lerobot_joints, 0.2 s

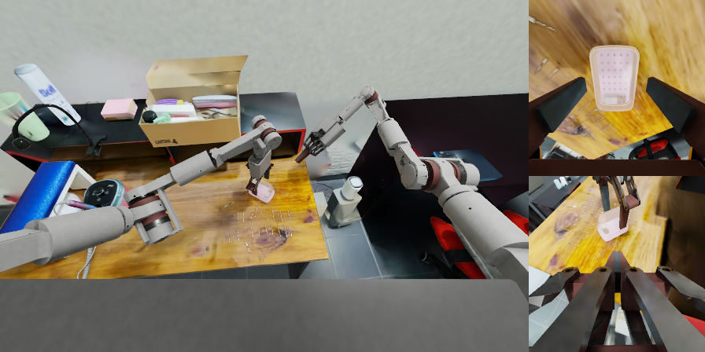R joints 161 -86 -90 -12 40 106 -116, 650 -145 121, -31 63 -71, 90 44 -1, 0. L joints -128 -106 150 -66 -26 98 -120, 570 6 51, 0 -1 -100, 85 -52 0, 78. Torso joints 624. Base. Head 0 55. Camera 114 -3 765, 58 -1 -82, 0 -100 1
{"right_j1.pos": 161.5, "right_j2.pos": -86.2, "right_j3.pos": -89.8, "right_j4.pos": -11.7, "right_j5.pos": 40.2, "right_j6.pos": 105.6, "right_j7.pos": -116.2, "right_grip.pos": 0, "left_j1.pos": -128.2, "left_j2.pos": -105.7, "left_j3.pos": 149.9, "left_j4.pos": -66.0, "left_j5.pos": -25.7, "left_j6.pos": 97.9, "left_j7.pos": -120.2, "left_grip.pos": 100, "t1.pos": 624.3, "forward.pos": 0.0, "left.pos": 0.0, "turn_left.pos": 0.0, "pan.pos": 0.0, "tilt.pos": 54.8}

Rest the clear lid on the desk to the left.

{"right_j1.pos": 161.5, "right_j2.pos": -86.2, "right_j3.pos": -89.8, "right_j4.pos": -11.7, "right_j5.pos": 40.2, "right_j6.pos": 105.6, "right_j7.pos": -116.2, "right_grip.pos": 0, "left_j1.pos": -128.1, "left_j2.pos": -105.7, "left_j3.pos": 149.9, "left_j4.pos": -65.6, "left_j5.pos": -25.6, "left_j6.pos": 97.6, "left_j7.pos": -120.1, "left_grip.pos": 100, "t1.pos": 624.3, "forward.pos": -0.1, "left.pos": 0.2, "turn_left.pos": 0.0, "pan.pos": 0.0, "tilt.pos": 54.8}
